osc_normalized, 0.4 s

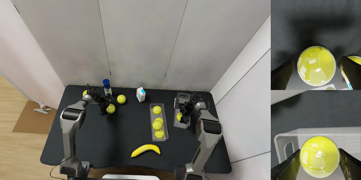R 365 -331 54, -8 11 -99, 98 -19 -10, 63. L 419 178 35, 4 -37 -93, 97 -20 12, 92. Camera -91 0 1060, 55 0 -83, 4 -100 2

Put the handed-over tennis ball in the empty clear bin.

[-0.001, -0.007, 0.001, 0.000, 0.000, 0.000, 0.01, 0.001, -0.003, -0.001, 0.002, 0.001, 0.001, -0.84]
